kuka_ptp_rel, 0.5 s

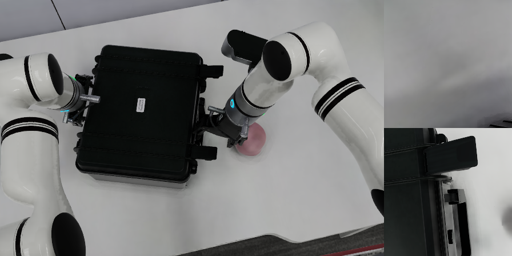R joints 58 128 -73 -41 21 76 38, 397 -42 95, 8 24 -97, -34 -91 -26, 61. L joints -63 -125 39 38 14 -61 -65, 513 204 110, 38 -1 -93, 86 -37 35, 61. Camera 115 58 842, 38 -7 -92, -18 -98 0

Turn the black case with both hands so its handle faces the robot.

R: PTP_REL {A1 -23.26, A2 0.40, A3 -33.25, A4 -27.45, A5 9.13, A6 -4.94, A7 39.24}
R: GRIP(61.4)
L: PTP_REL {A1 2.17, A2 -0.66, A3 8.01, A4 0.70, A5 -5.62, A6 4.78, A7 22.52}
